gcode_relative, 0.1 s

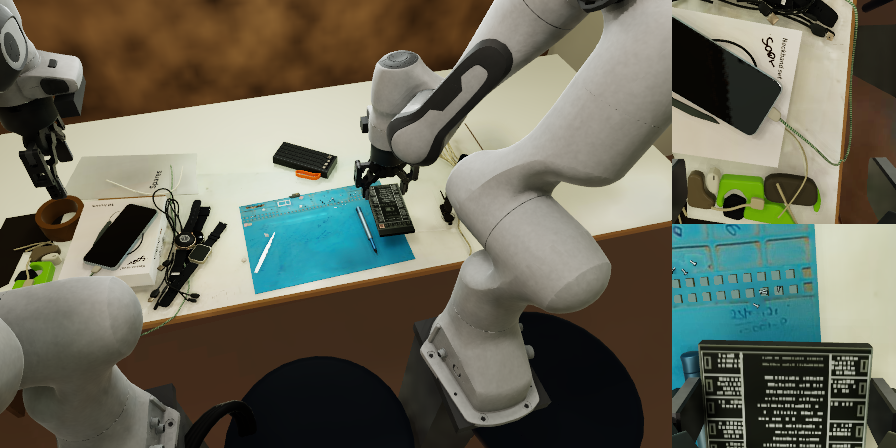R 367 -268 59, -2 0 -100, -9 -100 0, 74. L 319 312 304, -4 2 -100, -100 1 5, 85. Camera -337 37 849, 62 -17 -76, -26 -96 0

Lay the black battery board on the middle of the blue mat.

T1 G91 G1 X-1.0 Y15.0 Z-0.1 A-0.1 B0.0 C0.5 S34.1
